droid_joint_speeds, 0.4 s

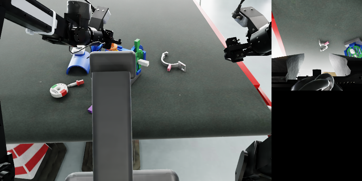R joints -23 70 56 -41 -24 -31, 315 -308 203, 62 16 -77, -26 96 -1, 59. L joints -17 113 71 13 12 6, 520 55 156, 75 -45 -48, 51 86 -1, 14. Camera -163 -18 507, 75 -2 -66, -3 -100 -1

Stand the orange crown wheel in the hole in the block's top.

[0.00, 0.00, 0.00, 0.00, 0.00, 0.00, 0.29, 0.00, 0.01, 0.00, 0.03, 0.01, -0.01, 1.00]
